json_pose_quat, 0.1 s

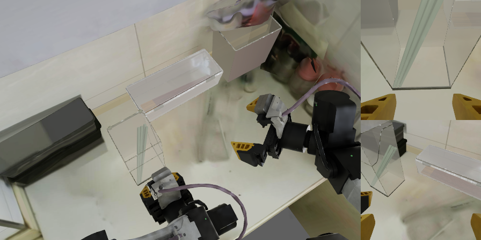R 298 -187 200, 53 75 -41, 82 -58 0, 93. L 237 24 59, 83 33 -45, 37 -93 0, 52. Camera 56 -1 806, 42 -7 -91, -17 -99 0
{"right": {"position": [0.298, -0.187, 0.200], "rotation": [0.252, -0.746, -0.385, -0.482], "gripper": 0.093}, "left": {"position": [0.237, 0.024, 0.059], "rotation": [0.100, -0.838, -0.159, -0.512], "gripper": 0.052}}

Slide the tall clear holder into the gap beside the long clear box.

{"right": {"position": [0.296, -0.188, 0.198], "rotation": [0.251, -0.748, -0.383, -0.481], "gripper": 0.094}, "left": {"position": [0.236, 0.026, 0.052], "rotation": [0.109, -0.843, -0.155, -0.504]}}
